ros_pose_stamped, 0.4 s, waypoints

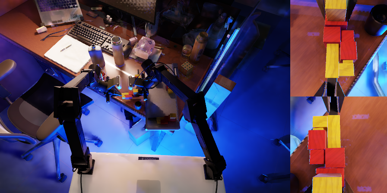R 396 84 45, -8 56 -82, 99 13 -1, 28. L 385 186 44, 8 -68 -72, -99 -15 2, 10. Camera -137 27 897, 52 1 -86, 4 -100 1
right_pose: {position: {x: 0.3958, y: 0.0843, z: 0.0446}, orientation: {x: -0.632, y: -0.716, z: -0.193, w: 0.225}}
right_gripper: {position: 0.0278}
left_pose: {position: {x: 0.3853, y: 0.1857, z: 0.0440}, orientation: {x: 0.706, y: -0.603, z: 0.273, w: 0.251}}
left_gripper: {position: 0.0105}

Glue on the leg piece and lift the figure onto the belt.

right_pose: {position: {x: 0.3829, y: 0.0544, z: 0.0820}, orientation: {x: -0.628, y: -0.717, z: -0.196, w: 0.229}}
right_gripper: {position: 0.0157}
left_pose: {position: {x: 0.3744, y: 0.1538, z: 0.0800}, orientation: {x: 0.704, y: -0.602, z: 0.281, w: 0.252}}
left_gripper: {position: 0.0000}
